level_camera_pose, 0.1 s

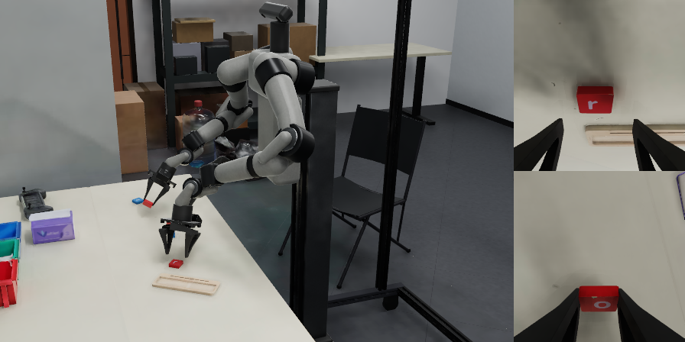R -360 771 1821, -47 76 -44, -86 -51 5, 30. L -226 789 1488, -13 92 -36, 95 0 -32, 57. Base. Camera 830, 0 34 94, 100 0 0
R410693705453576456414449505030 L443697622487592464595500468057 B500500500

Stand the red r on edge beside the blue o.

R412693704449572453414452519000 L443697622487592464595501468058
